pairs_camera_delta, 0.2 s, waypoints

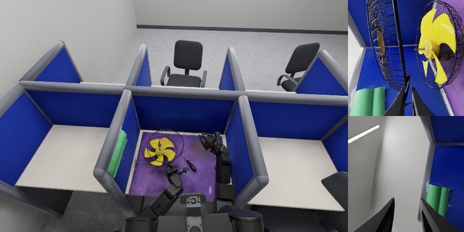R 173 121 1141, -77 -63 -7, -42 44 80, 35. L -42 318 1188, -40 -59 70, 6 75 66, 10. Camera 1304, 0 -65 -76

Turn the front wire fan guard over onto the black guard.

R: position x=+0 y=+0 z=+1 rotation rx=+0.0 ry=+0.2 rz=-0.2 grip=+1 | L: position x=-1 y=+12 z=+20 rotation rx=-1.3 ry=-3.9 rz=+0.4 grip=-10
